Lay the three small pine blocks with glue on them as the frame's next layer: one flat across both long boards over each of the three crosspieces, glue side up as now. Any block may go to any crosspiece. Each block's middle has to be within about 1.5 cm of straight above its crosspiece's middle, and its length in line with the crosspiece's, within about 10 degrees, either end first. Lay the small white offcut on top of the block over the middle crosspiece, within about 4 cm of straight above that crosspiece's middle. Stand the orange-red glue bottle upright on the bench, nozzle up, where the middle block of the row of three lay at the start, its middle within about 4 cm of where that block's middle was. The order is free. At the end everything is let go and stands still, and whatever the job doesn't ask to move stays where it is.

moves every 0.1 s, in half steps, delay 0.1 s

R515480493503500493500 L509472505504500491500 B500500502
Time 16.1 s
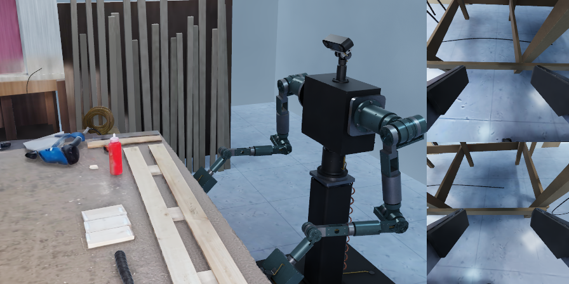C520 R467773790433569472465503593080e594726844 L539775604432570476465498594080e670726645 E500534

R530454473505500487500 L521444508507500481500
R543424459508500479500 L526404510509500471500
R559406450509498471500 L533380515512500462500
R559394445509498471500 L526366516511502464500
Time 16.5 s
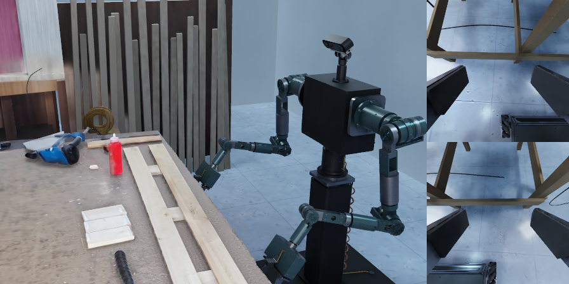C520 R476764787445581478465501594080e590726838 L545762607448584482464498593080e662725640 E500534

R561394446511500470500 L529368515511502464500
R557394445511500472500 L524384511511500470500
R555398446510498474500 L516402508508500478500
R547412454508498478500e422466445 L514430507506500483500
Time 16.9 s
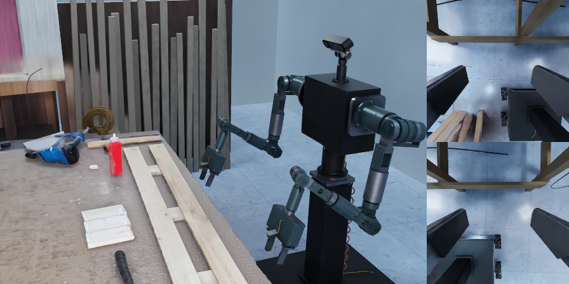C520 R490744779467594488465500594080e576722824 L552736610473596490465500594080e639719632 E500534

R536426460506498483500e434466458 L509448505504500489500e442476506
R526444469504498489500 L506476502503500493500e467488513
R519458473501500492500 L499494502
R511478483
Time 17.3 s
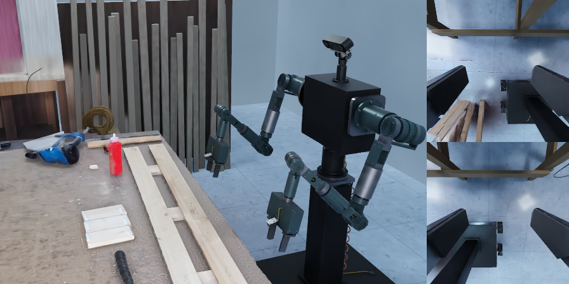C520 R498731773480598493465499594080e564717815 L553727611480598493465500594080e628715632 E500534

R502488488
R501494492
R501494492
R501494492
R500494494
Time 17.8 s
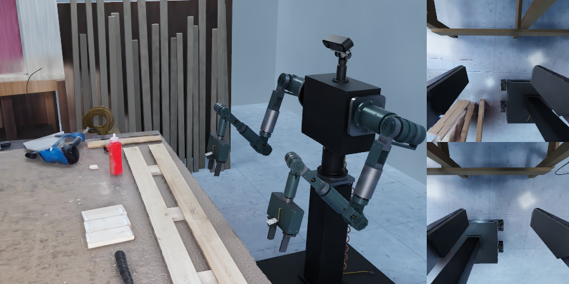C520 R499729772482598494465500594080e563715813 L554728611480598493465500594080e628715632 E500534

R500496496
hold
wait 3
R500486500e500486500 L500486500e500486500
R500472500e500472500 L500472500e500472500
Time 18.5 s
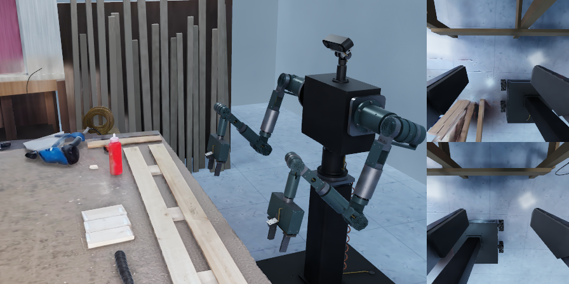C520 R499728771481598493465500594080e563715812 L554727611480598493465500594080e628714632 E500534

R502466501e498468499 L500464500e498468499
R500468500e501464503 L498466499e502464501
R500464500e502462501 L500464500e502462501
R500464500e500464500 L500464500e500464500
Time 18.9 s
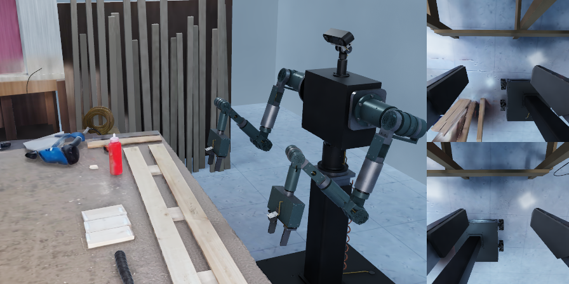C520 R499722771481598493465500594080e563708812 L554720611480598493465500594080e628708632 E500534

R500466500e500464500 L500466500e500466500
R500466500e500464500 L500466500e500466500
R500464500e498464499 L500464500e500466500
R500464500e500464500 L500464500e500466500
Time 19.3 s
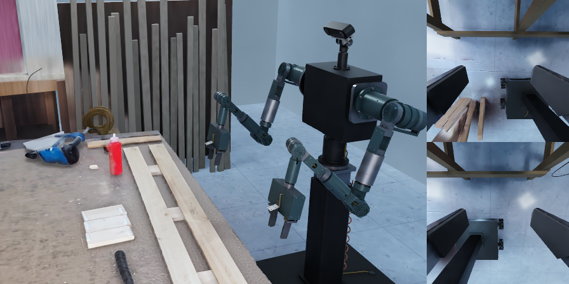C520 R499715771481598493465500594080e563701812 L554714611480598493465500594080e628701632 E500534

R500466500e500464500 L498466499e500466500
R500466500e500464500 L500466500e500466500
R500466500e500464500 L500464500e500466500
R500464500e500464500 L500464500e500466500
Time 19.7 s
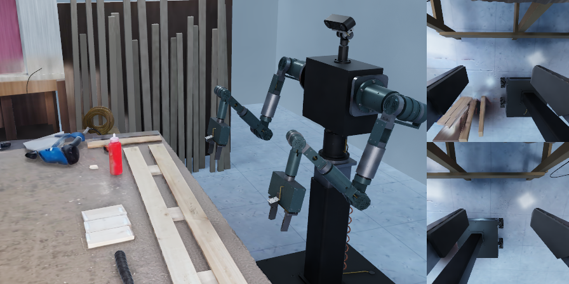C520 R499708771481598493465500594080e563694812 L554707611480598493465500594080e628694632 E500534

R500464500e498464499 L500466500e500466500
R500466500e500464500 L500466500e500466500
R500466500e500464500 L500464500e500466500
R500464500e500464500 L498464499e500464500
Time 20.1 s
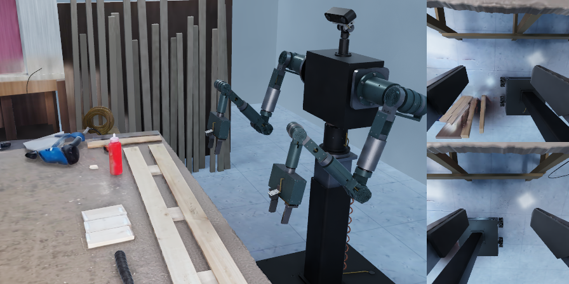C520 R499701771481598493465500594080e563687812 L554700611480598493465500594080e628687632 E500534

R500464500e500464500 L498464499e500466500
R500466500e500466500 L500464500e500466500
R500466500e500466500 L500466500e502466501
R500464500e500464500 L500466500e502466501
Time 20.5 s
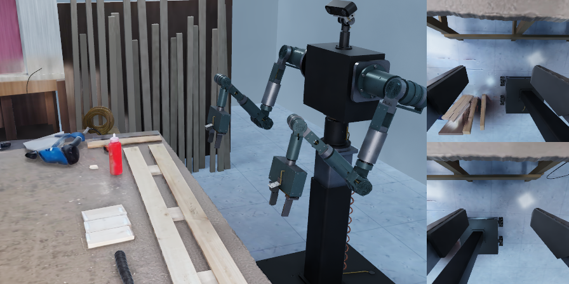C520 R499693771481598493465500594080e563680812 L554693611480598493465500594080e628680632 E500534

R500464500e498464499 L500466500e500466500
R500466500e500466500 L500466500e500466500
R498466499e500466500 L500464500e500466500
R500466500e500464500 L500464500e500466500
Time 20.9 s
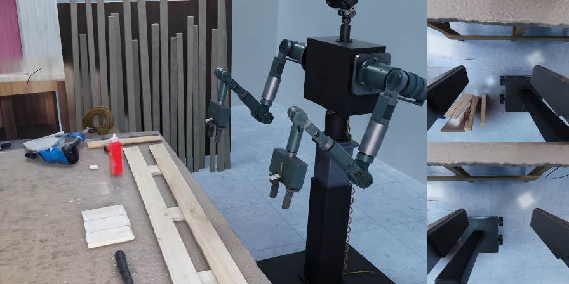C520 R499687771481598493465500594080e563673812 L554686611481598493465500594080e628673632 E500534

R498466499e506460502 L498466499e507462503
R500464500e506458502 L500466500e507460503
R502464501e502462501 L502466501e504462501
R500466500e499464502 L502464501e502466501
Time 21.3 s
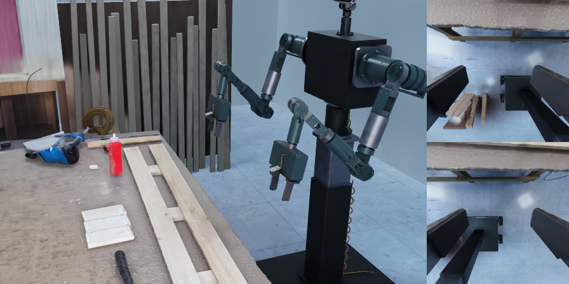C520 R499679771481598493465500594080e563666812 L554679611480598493465500594080e628666632 E500534

R500466500e500464500 L500464500e500466500
R500466500e500466500 L500466500e500466500
R500464500e498464499 L500466500e500466500
R499464502e500464500 L500466500e500466500
